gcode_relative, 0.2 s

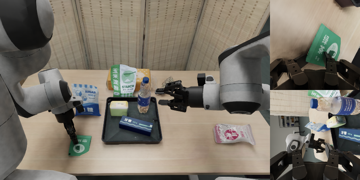R 383 -67 256, 29 88 -38, -12 -36 -93, 46. L 321 303 15, -35 -23 -91, -76 -49 42, 35. Camera -73 26 722, 72 1 -69, 5 -100 3

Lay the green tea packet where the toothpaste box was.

T1 G91 G1 X0.0 Y0.0 Z0.0 A0.0 B0.0 C0.0 S46.0
T2 G91 G1 X-0.4 Y-0.4 Z5.1 A0.0 B0.3 C-0.2 S18.1
